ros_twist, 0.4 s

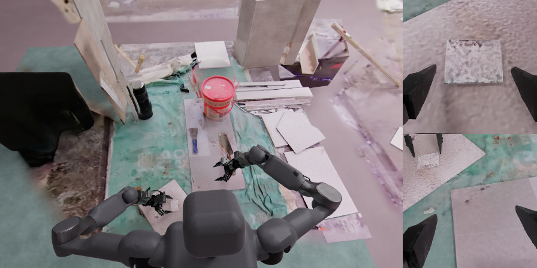R 429 -78 178, -1 71 -71, 100 1 0, 84. L 304 187 22, 0 -71 -71, -100 0 0, 80. Camera -102 40 1422, 55 -4 -84, -6 -100 1

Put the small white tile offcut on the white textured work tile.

right_twist: {linear: {x: -0.006, y: -0.023, z: 0.030}, angular: {x: 0.00, y: 0.01, z: 0.00}}
right_gripper: {position: 0.085}
left_twist: {linear: {x: -0.005, y: 0.018, z: 0.043}, angular: {x: 0.00, y: 0.02, z: 0.00}}
left_gripper: {position: 0.081}
